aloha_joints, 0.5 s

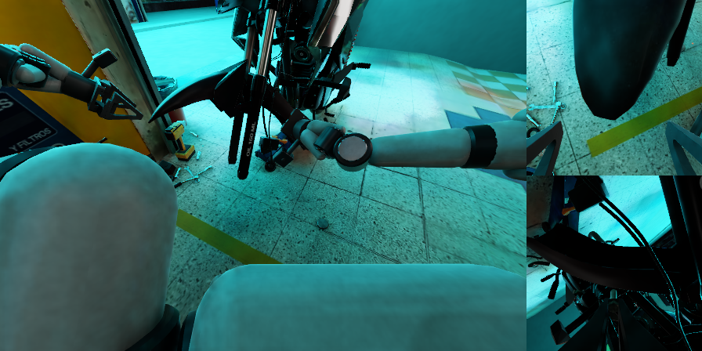R joints -68 48 -85 -122 -65 36 -41, 554 -25 518, 88 20 -44, 13 79 60, 8. L joints -28 76 3 -89 32 32 -83, 549 428 578, 40 -58 -71, -78 -62 7, 89. Torso joints 99. Base. Camera 67 62 819, 69 0 -73, 0 -100 0
[-0.497, 1.321, 0.046, -1.555, 0.556, 0.563, -1.441, 0.99, -1.195, 0.840, -1.478, -2.137, -1.142, 0.632, -0.720, 0.09, 0.099, 0.000, 0.000, 0.000]

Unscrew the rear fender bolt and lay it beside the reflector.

[-0.501, 1.326, 0.043, -1.553, 0.564, 0.558, -1.437, 1.00, -1.108, 0.867, -1.548, -2.182, -1.133, 0.793, -0.759, 0.00, 0.099, 0.000, 0.000, 0.000]
